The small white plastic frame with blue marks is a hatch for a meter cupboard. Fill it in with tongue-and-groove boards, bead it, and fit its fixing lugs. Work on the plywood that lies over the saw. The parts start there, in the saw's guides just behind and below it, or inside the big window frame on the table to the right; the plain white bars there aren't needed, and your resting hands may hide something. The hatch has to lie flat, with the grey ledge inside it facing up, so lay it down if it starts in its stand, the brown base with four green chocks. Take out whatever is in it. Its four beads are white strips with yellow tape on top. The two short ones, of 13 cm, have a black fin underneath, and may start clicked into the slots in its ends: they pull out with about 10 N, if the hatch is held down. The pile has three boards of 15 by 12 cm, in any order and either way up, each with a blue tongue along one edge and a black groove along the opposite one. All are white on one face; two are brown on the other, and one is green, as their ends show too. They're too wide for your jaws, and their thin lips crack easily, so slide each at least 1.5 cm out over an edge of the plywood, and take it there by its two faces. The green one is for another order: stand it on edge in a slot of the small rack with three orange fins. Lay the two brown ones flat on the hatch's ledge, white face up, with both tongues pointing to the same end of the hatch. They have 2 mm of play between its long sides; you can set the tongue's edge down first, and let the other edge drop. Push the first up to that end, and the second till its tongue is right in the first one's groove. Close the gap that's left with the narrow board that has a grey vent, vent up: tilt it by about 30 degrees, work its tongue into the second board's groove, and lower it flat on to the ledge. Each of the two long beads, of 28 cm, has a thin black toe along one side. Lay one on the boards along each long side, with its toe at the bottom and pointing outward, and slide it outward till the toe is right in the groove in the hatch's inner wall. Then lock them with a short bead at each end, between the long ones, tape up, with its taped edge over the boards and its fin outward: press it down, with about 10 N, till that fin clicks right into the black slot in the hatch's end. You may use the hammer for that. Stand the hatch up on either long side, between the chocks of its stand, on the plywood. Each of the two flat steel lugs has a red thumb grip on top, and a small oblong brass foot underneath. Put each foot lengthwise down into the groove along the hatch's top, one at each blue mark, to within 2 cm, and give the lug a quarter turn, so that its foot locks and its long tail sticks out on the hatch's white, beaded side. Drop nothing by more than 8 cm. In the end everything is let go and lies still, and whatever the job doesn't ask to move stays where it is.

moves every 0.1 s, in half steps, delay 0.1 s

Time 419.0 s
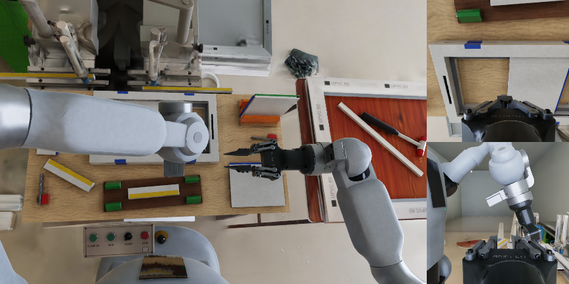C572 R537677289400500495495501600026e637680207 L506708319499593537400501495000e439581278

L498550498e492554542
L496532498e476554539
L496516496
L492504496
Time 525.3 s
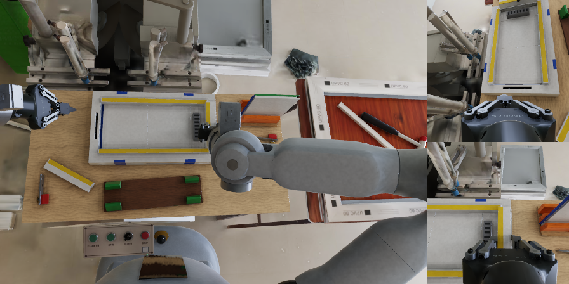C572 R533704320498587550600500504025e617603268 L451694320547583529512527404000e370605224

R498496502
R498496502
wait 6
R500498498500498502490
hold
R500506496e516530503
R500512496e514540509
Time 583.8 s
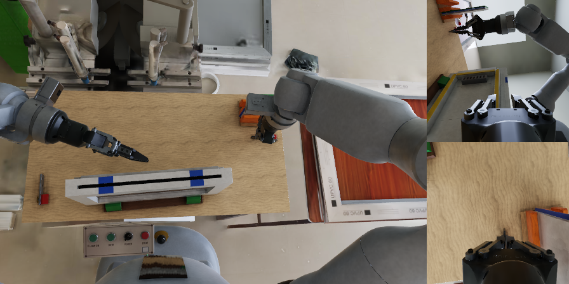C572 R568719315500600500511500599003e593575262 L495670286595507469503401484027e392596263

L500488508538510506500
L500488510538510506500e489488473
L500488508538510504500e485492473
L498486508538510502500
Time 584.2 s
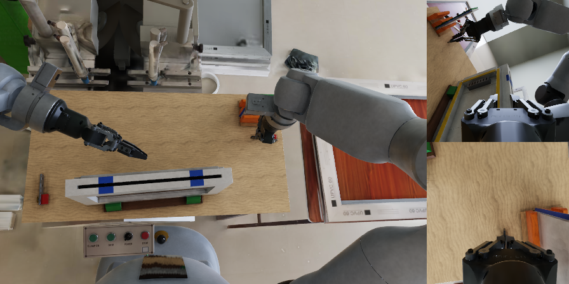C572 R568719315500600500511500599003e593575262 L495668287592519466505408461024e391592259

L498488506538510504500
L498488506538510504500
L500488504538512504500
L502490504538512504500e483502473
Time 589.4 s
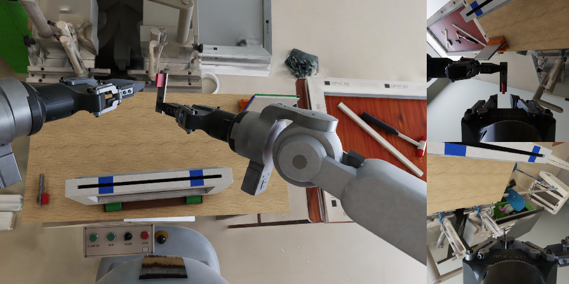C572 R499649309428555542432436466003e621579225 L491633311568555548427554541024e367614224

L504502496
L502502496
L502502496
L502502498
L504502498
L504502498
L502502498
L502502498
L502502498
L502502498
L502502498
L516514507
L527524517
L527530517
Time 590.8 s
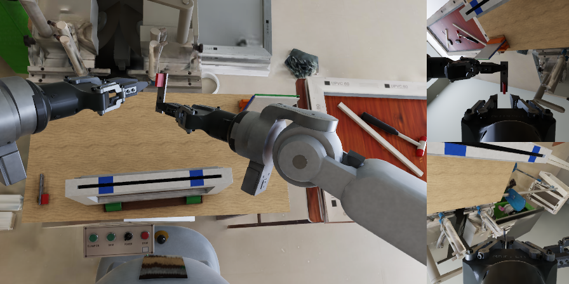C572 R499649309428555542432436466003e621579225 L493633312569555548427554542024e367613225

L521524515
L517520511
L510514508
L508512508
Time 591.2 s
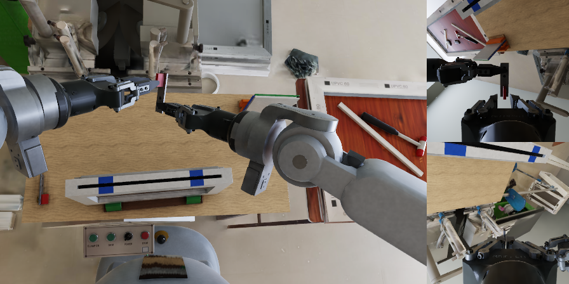C572 R499649309428555542432436466003e621579225 L498638315569555548427554542024e370607229

L510510508
L508510508
L506508508e503502512
L506508508e501502512
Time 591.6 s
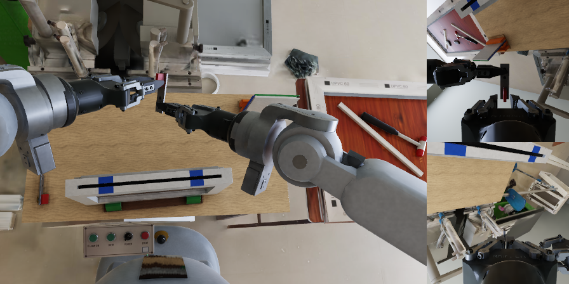C572 R499649309428555542432436466003e621579225 L499640316569555547427554542024e371605231

L506506506
L506504506
L504502504500502498476
L502500502500500498476
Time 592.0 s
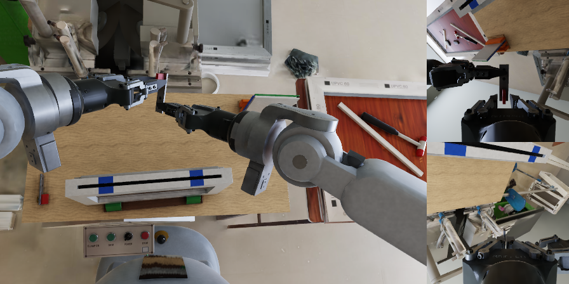C572 R499649309428555542432436466003e621579225 L501641317569555547427554542019e371605233

L498500502498500500486
L500498500500500500494
L500498500500500500494
L502498500500500500494
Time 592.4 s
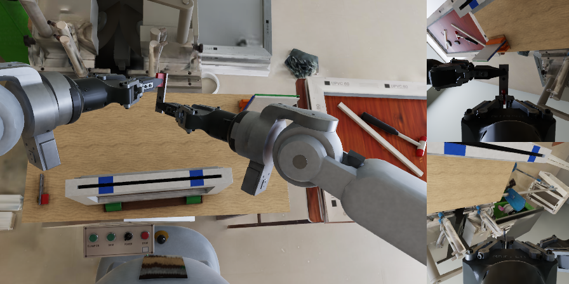C572 R499649309427554542432435466003e621579225 L501641318569555547428555542006e371606233

L500498500
L500498500
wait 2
R500502500500500500519
R500502500500500500519
R500502498500500500515
hold
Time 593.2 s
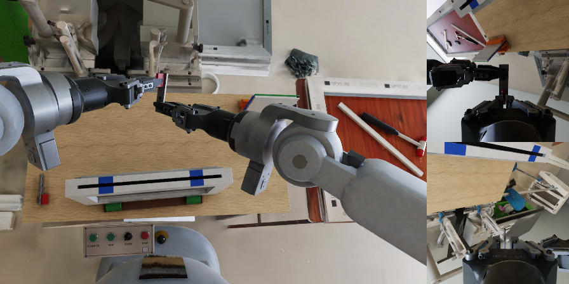C572 R499649309428554542432435466017e621579225 L501641317569555547428555542006e371605233

hold
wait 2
R519484487
R543466474
R551456472
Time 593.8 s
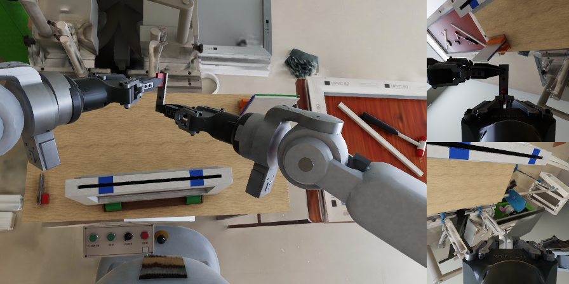C572 R502647307428555542431436466020e624582222 L501641317569555547428555542006e371605233

R551456470e557574443
R529472483e537552472
R506486496
hold
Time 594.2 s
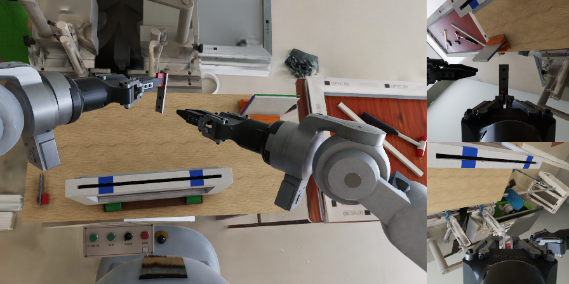C572 R510641303428554543432435466020e633592212 L501641317569555547428555542006e371605233

hold
L491508480500512510494
L480514461503524522494
L476512459505528524494
L476512459503530524494
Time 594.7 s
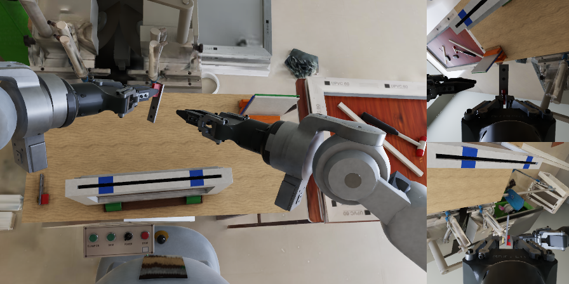C572 R510641303428554542432435466020e633592212 L498643312568562539428546551006e372604231

L476512459501530524494
L476510459503528522494
L458518458503526528494e631308358
L452522456501528530494e619360392
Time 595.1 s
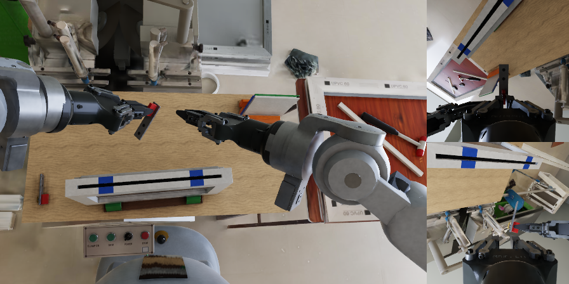C572 R510641302428554542432435466020e633592212 L496646303565572526435533568006e380588221

L454522456502528532494e595412429
L464518460501526528494
L472516459503528524494
L474516459503528524494e533478480
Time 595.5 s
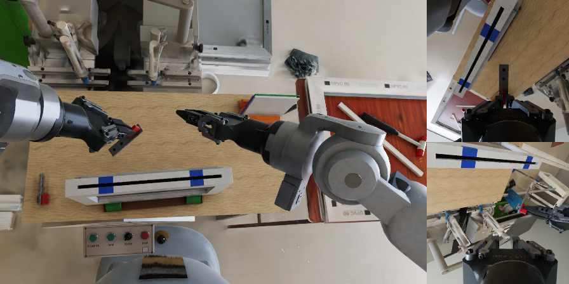C572 R510641303428554542432435466020e633592212 L488650293552584515446519582006e397570207

L476516455501528524494e537476480
L474516457501528526494
L476516457503528524494
L478514455503530524494e539480476
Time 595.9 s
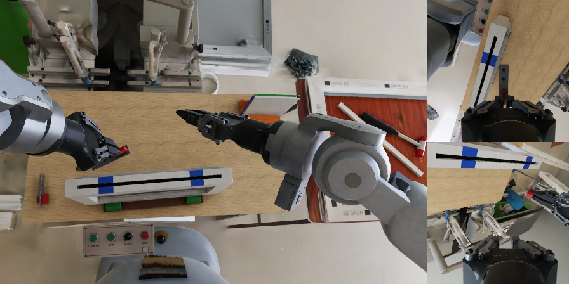C572 R510641303428554542432435466021e633592212 L482653284538592507462508592006e403566204

L478516453501530524494e555472467
L476518461501524524494
L483514471501516516494
L491516478500510510494e543484474
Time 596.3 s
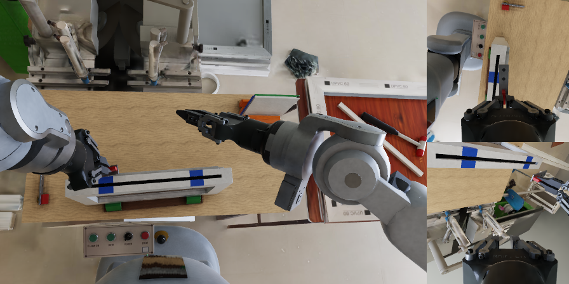C572 R510641303428554542432435466021e633592212 L478655277525597503479502598006e409563199

L493520484500508506494e557480471
L489522486498506506494
L491520488498504504494
L494516490498502504494e531490488
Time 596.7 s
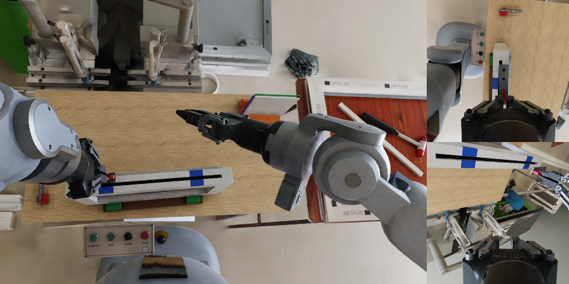C572 R510641303428554542432435466021e633592212 L477658274520598503486500599006e417560195

L494514492498502504494e535490488
L494512492500502504494
L496514492498504504494
L496514492
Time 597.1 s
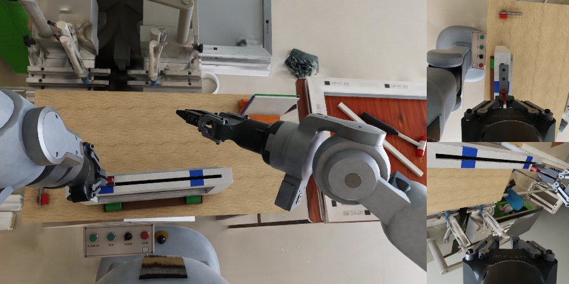C572 R510641303428554542432435466021e633592212 L476661273517599502488500599006e421559193

L496510494
L496506494
L498504496
L498504498
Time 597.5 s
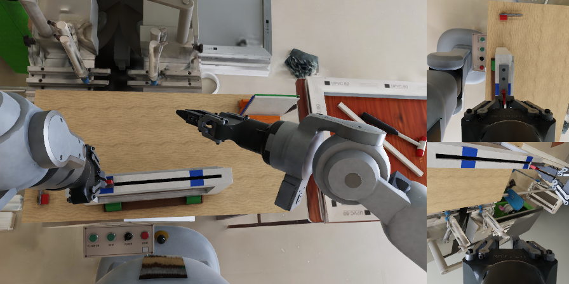C572 R510641303428554542432435466021e633592212 L476662272516599502489500599006e422559194

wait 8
L500504500502502500494
L498508500
L498506498
L500504498
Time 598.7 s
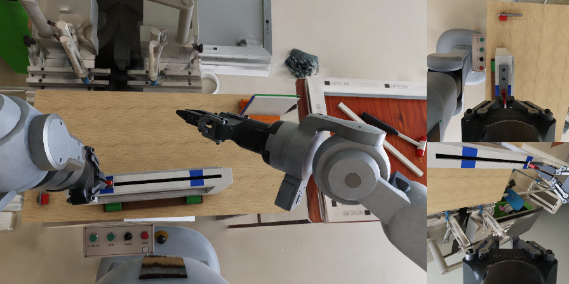C572 R510641303428554542432435466021e633592212 L476664272516599502490500600006e421559194

L500504500
hold
L502504500
L502504500
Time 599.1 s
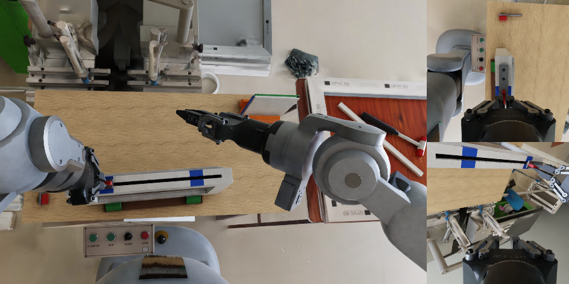C572 R510641303428554542432435466021e633592212 L475664272516599502490499600006e421559194

L500504498
hold
hold
hold
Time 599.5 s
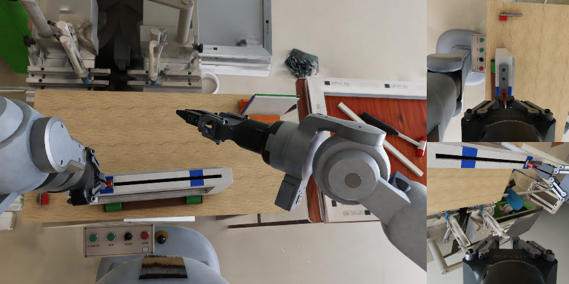C572 R510641303428554542432435466021e633592212 L475665272516599502490499600006e421559194

hold
L502504500
L502506500
L500508498
L500506500
L500504500
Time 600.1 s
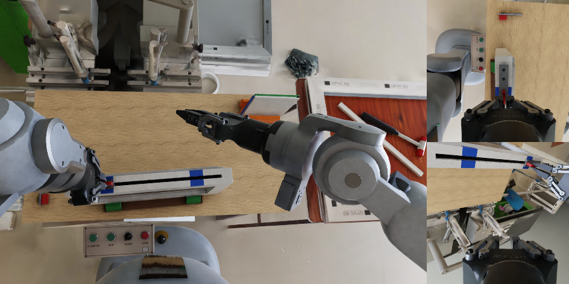C572 R510641303428554542432435466021e633592212 L475666272516599502490499600006e421559195

hold
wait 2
L500502498500516502494
L500502498500532504494
L500500498500538504494
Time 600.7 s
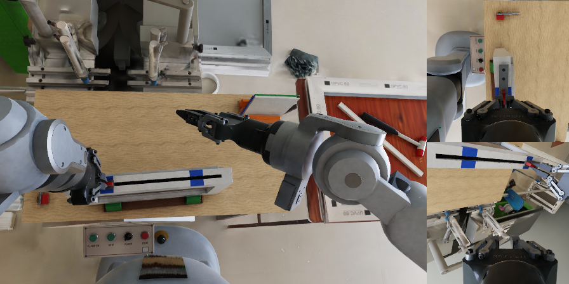C572 R510641303428554542432435466021e633592212 L476666272516599502495499600006e420559196

L500500498498538504494
L500502498498538504494e476504539
L500502498500538504494e478504537
L500502498500538504494
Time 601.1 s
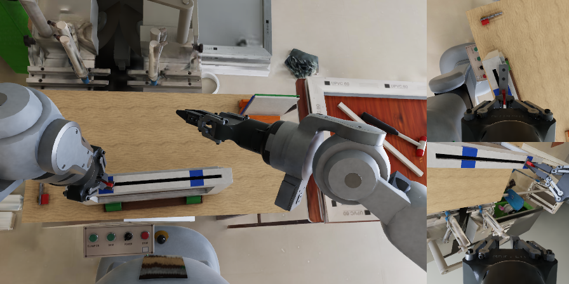C572 R510641303428554542432435466021e633592212 L476666272513599498526499596006e416559203

L498502498500538506494
L498502498500538506494
L498502498502538504494
L498502498502538504494
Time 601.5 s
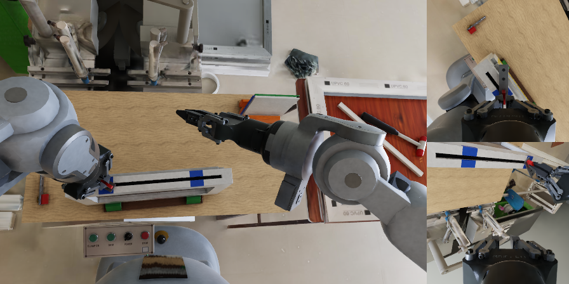C572 R510641303428554542432435466021e633592212 L476666272509599496552499585006e413560209

L496502496500538506494
L496502498502540506494
L496502498502540504494
L496502498502538504494
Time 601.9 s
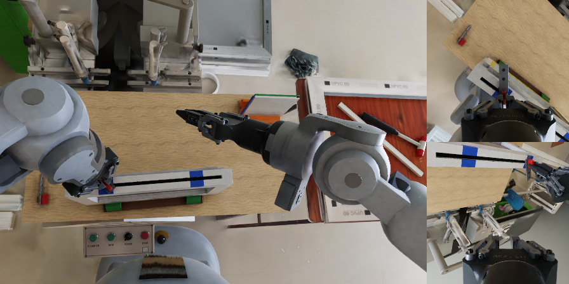C572 R510641303428554542432435466021e633592212 L476666272506600495575499566006e411561213

L496502498502538504494
L496502498502538504494
L496502500502538504494e499500512
L496502500504538504494e497502512
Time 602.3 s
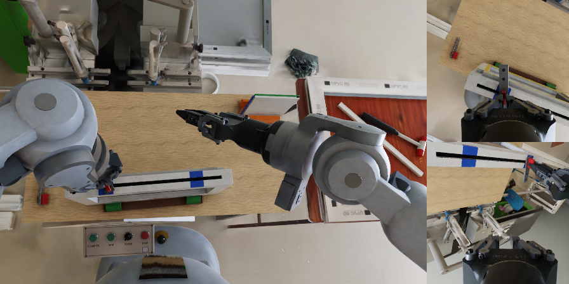C572 R510641303428554542432435466021e633592212 L476666272504600496590498543006e409562217

L496502500504538504494
L496502498504538504494
L496502498502538504494
L496502498502522502494e477516527
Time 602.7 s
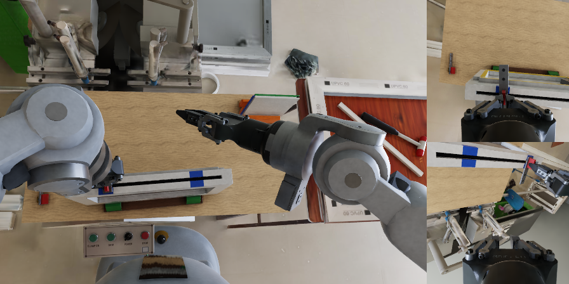C572 R510641303428554542432435466021e633592212 L476666272501600498599499516006e407563220

L496502500500506502494e483512519
hold
hold
L496502498
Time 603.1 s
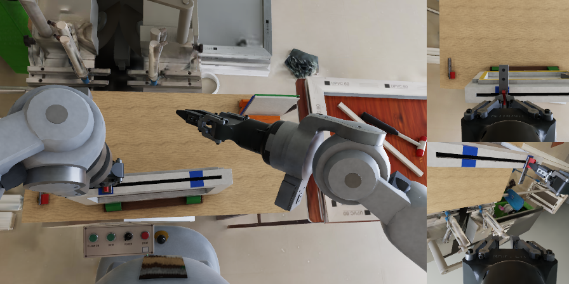C572 R510641303428554542432435466021e633592212 L476666272501600498599499510006e404565223

L496502498
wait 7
L498502500500500500518
L498502500500500500518
L502500500500500500515
L502498500500500500505
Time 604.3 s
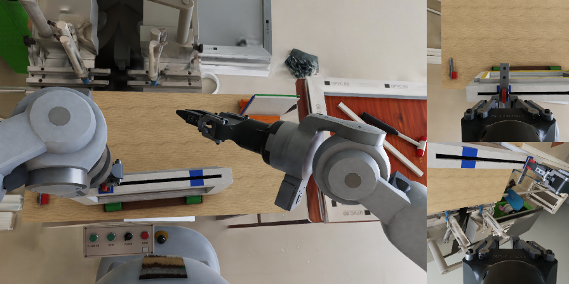C572 R510641303428554542432435466021e633592212 L475667272500600498600500509018e404565223

L504498502
L506498502
L506498502
L504470502
L504442502
L508452510
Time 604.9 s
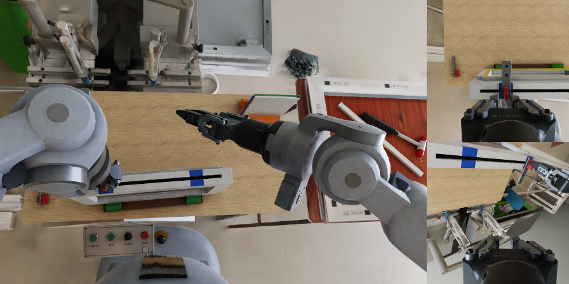C572 R510641303428554542432435466021e633592212 L474664271499600497600502509023e404565222

L511480512e488508503
L506494504e488508507
L506494504
L506494504
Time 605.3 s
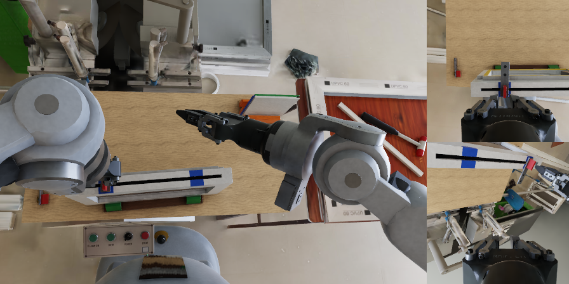C572 R510641303428554542432435466021e633592212 L475660272499600498600501509023e403565222

L506494504
L506494504
L504494504
L504496502
hold
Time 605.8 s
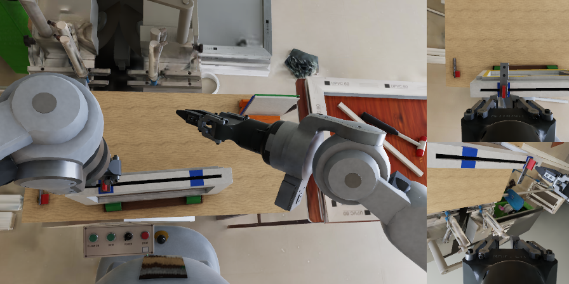C572 R510641303428554542432435466021e633592212 L475660272500600498600501509023e403566221

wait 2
L494494506504484494492
L489488513506468490492
L483490513504462490493
L483492513504462492500
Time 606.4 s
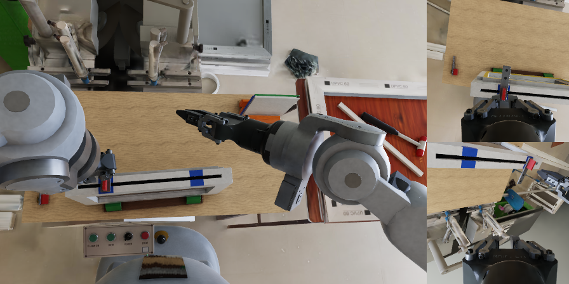C572 R510641303428554542432435466021e633592212 L474658274505600501597495524016e400567218

L481492513504462492500
L481494511504464490500
L481498511502462490500e502502452
L481502511502462492500e512496449
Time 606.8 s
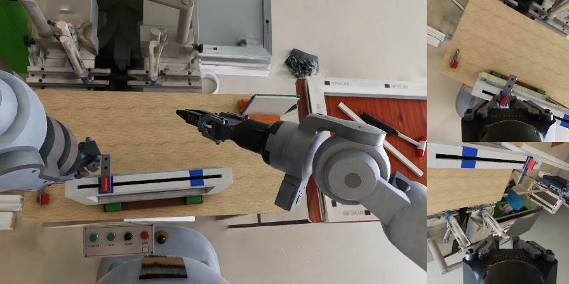C572 R510641303428554542432435466021e633592212 L471656277510599506588489547014e397570211

L477504513502462494500
L478508509500462492500
L478510509500462492500
L478512509500462494500e512498467
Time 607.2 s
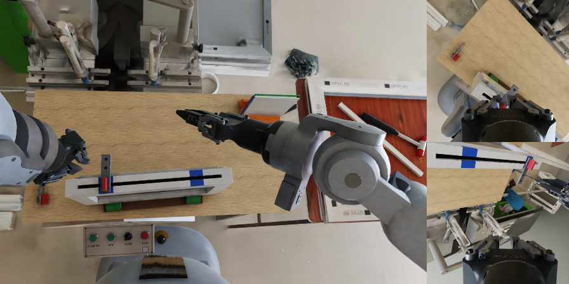C572 R510641303428554542432435466021e633592212 L467656280514598511568482572014e398570202

L478516509498462494500e516494467
L474518509498462494500
L474520509500462494500
L474522509500462494500
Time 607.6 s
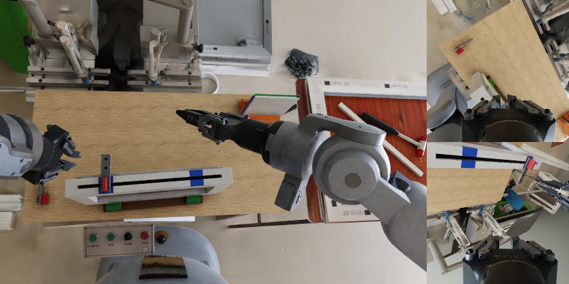C572 R510641303428554542432435466021e633592212 L463658282516598514547480586014e399570197

L472526507498462496500
L472526507498462496500
L472526505500462496500
L472528505500462494500
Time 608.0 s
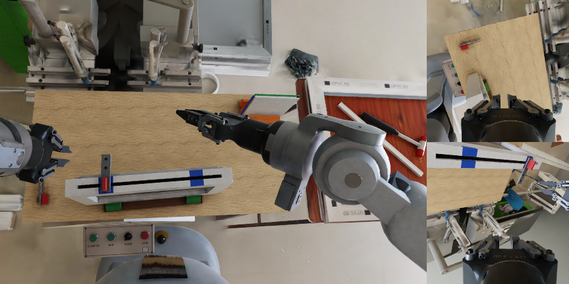C572 R510641303428554542432435466021e633592212 L458662285516597519520478595014e400570193

L472528503500462494500
L472528503498462496500
L472530503498462496500
L472532501498462496500
